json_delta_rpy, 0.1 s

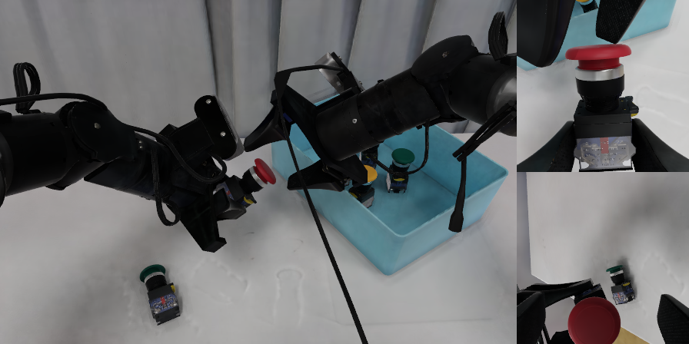R 428 -39 207, 20 76 -63, 0 -64 -77, 77. L 401 20 173, 42 -56 -72, -90 -37 -23, 36. Camera -4 -12 576, 75 -1 -67, -2 -100 -1

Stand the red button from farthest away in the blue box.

{"right": {"position": {"x": 0.4, "y": 0.0, "z": 0.3}, "rotation": {"roll": 0.0, "pitch": 0.1, "yaw": -0.1}, "grip": 0.78}, "left": {"rotation": {"roll": 0.0, "pitch": -0.2, "yaw": 0.1}, "grip": 0.00}}
